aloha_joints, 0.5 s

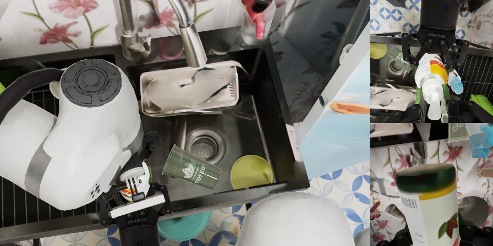R joints 77 22 3 -147 -100 90 -9, 327 54 350, 100 0 2, 0 100 0, 68. L joints -40 -23 1 -148 0 125 128, 315 54 431, 0 0 -100, -24 97 0, 35. Camera 70 -13 1226, 37 -6 -93, -17 -99 0
[-0.693, -0.394, 0.018, -2.583, 0.008, 2.186, 2.234, 0.40, 1.349, 0.393, 0.053, -2.567, -1.745, 1.572, -0.163, 0.78]

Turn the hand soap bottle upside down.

[-0.627, -0.436, -0.038, -2.631, -0.042, 2.241, 1.815, 0.00, 1.350, 0.395, 0.050, -2.565, -1.747, 1.574, -0.161, 0.32]
